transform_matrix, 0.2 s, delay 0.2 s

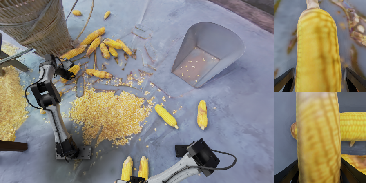R -172 -2 75, 5 18 -98, 99 -12 3, 54. L 570 490 16, 46 -22 -86, -57 -81 -10, 77. Camera -114 -7 930, 50 -2 -87, -2 -100 1
right matrix: 0.115 0.992 0.053 -0.172 0.975 -0.123 0.184 -0.002 0.189 0.030 -0.982 0.075; gripper: 0.054
left matrix: 0.680 -0.575 0.455 0.570 -0.540 -0.813 -0.219 0.490 0.496 -0.097 -0.863 0.016; gripper: 0.077

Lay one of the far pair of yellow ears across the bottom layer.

right matrix: 0.115 0.992 0.059 -0.172 0.977 -0.124 0.176 -0.002 0.182 0.037 -0.983 0.073; gripper: 0.068
left matrix: 0.676 -0.575 0.461 0.571 -0.541 -0.812 -0.219 0.490 0.501 -0.102 -0.860 0.017; gripper: 0.017
